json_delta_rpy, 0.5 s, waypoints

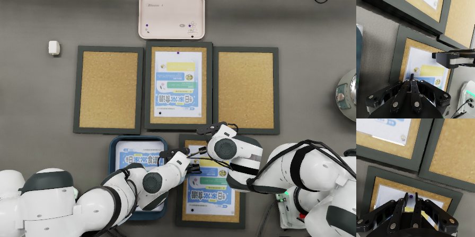R 195 -157 25, 0 0 -100, 25 -97 0, 26. L 111 -67 26, 8 -42 -90, 17 -89 43, 0. Camera 209 -1 1267, 9 0 -100, 0 -100 0

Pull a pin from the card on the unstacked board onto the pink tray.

{"right": {"position": {"x": 0.0, "y": 0.8, "z": 25.9}, "rotation": {"roll": -0.2, "pitch": 0.4, "yaw": 0.0}, "grip": 0.00}, "left": {"position": {"x": -0.1, "y": 2.1, "z": -5.8}, "rotation": {"roll": 0.3, "pitch": -0.1, "yaw": 0.0}}}
